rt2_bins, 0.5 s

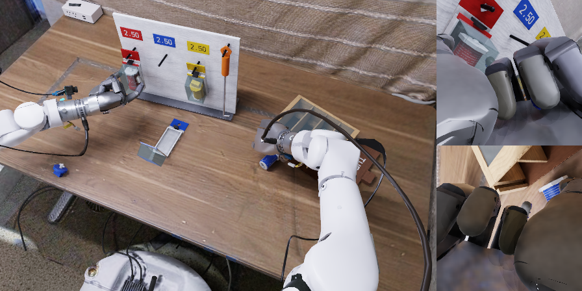R 640 -303 59, 39 -17 -91, -41 -91 0, 46, tips -17 -138 238, -14 -190 237, 4 -138 136, 28 -137 128, 37 -151 114. L 681 167 163, 97 3 25, 3 -100 -1, 48, tips -59 140 223, -57 198 224, -24 140 125, -1 144 121, 16 150 113. Camera 84 -330 901, 52 18 -84, 33 -94 0

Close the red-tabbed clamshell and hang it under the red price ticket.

0 128 128 128 128 128 128 124 128 128 128 128 128 128 128 128 128 128 128 128 128 128 128 130 128 128 127 127 129 165 128 128 128 128 128 128 128 128 128 128 128 128 128 128 128
